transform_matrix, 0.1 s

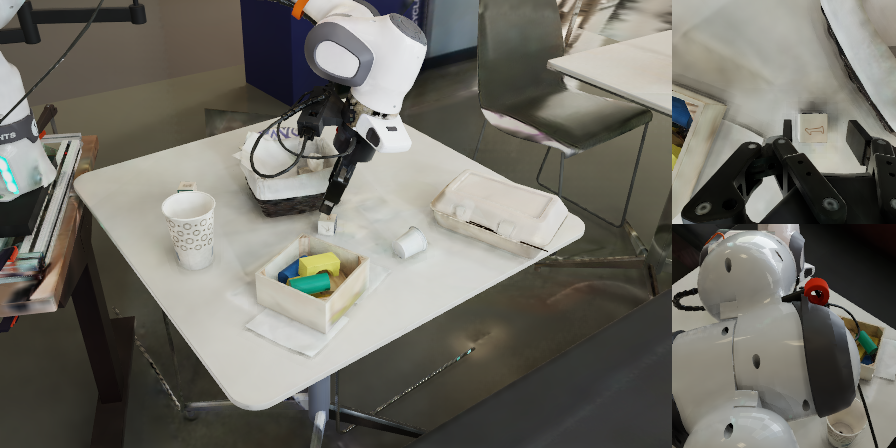R 588 -219 68, -33 12 -94, 35 94 0, 53. Camera 428 -1177 684, 15 81 -57, 99 -17 1
matrix: -0.876 0.352 -0.328 0.588 0.332 0.936 0.120 -0.219 0.349 -0.004 -0.937 0.068; gripper: 0.053

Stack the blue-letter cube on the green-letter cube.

matrix: -0.876 0.355 -0.327 0.587 0.334 0.935 0.121 -0.219 0.349 -0.004 -0.937 0.067; gripper: 0.052
